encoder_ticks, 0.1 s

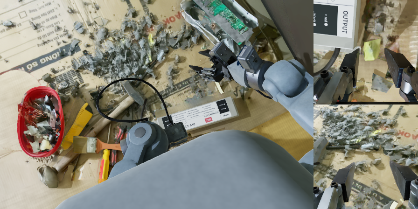R joints -84 49 23 92 23 -12 -22, 417 -285 133, 66 38 -64, 50 -87 0, 51. L joints 65 -90 14 -81 70 38 63, 248 -100 14, 6 -18 -98, -100 3 -7, 35. Camera 82 1 1189, 24 -11 -96, -43 -90 0
1096,2606,2311,3093,2307,1914,1799,51,2785,1022,2207,1131,2841,2482,2768,35

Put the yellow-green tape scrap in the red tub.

1096,2606,2311,3093,2307,1914,1799,50,2785,1020,2208,1135,2844,2484,2768,0
